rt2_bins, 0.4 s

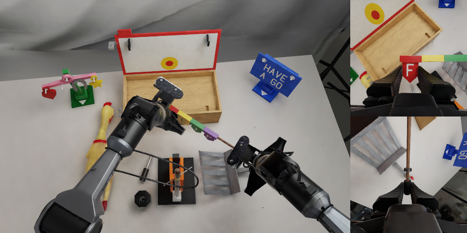R 274 -223 164, 29 -19 -94, 72 -61 34, 14. L 445 27 173, 38 -25 -89, -66 -75 -7, 35. Camera 94 30 899, 43 -4 -90, -9 -100 0

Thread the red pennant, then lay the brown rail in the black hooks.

0 128 128 128 128 128 128 255 115 112 128 128 128 129 255
